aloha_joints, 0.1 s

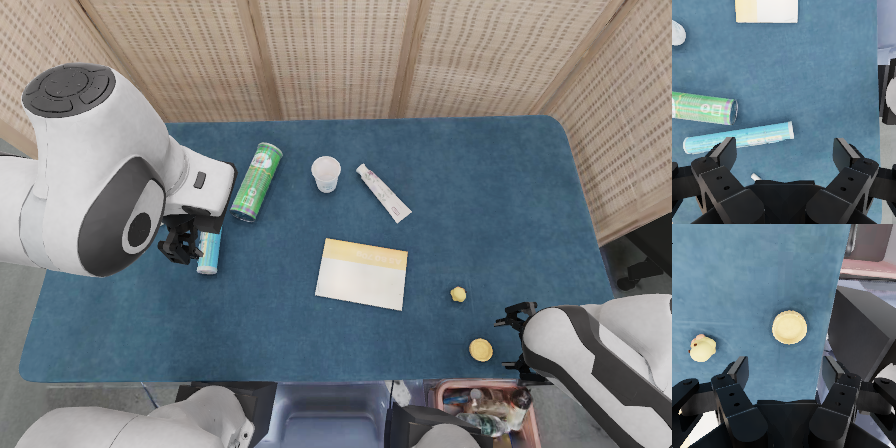R joints -1 -26 -30 -174 -1 141 6, 240 -325 112, -7 27 -96, -98 -20 1, 66. L joints -1 -41 0 -153 1 112 45, 331 249 320, 0 2 -100, -100 3 0, 85. Camera 158 1 878, 35 6 -93, 15 -99 -1
[-0.013, -0.709, 0.003, -2.670, 0.016, 1.962, 0.793, 1.00, -0.024, -0.446, -0.523, -3.045, -0.012, 2.459, 0.109, 0.78]

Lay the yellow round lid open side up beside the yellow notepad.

[-0.013, -0.709, 0.003, -2.670, 0.016, 1.962, 0.793, 1.00, 0.037, -0.356, -0.583, -3.046, 0.051, 2.534, 0.032, 0.78]
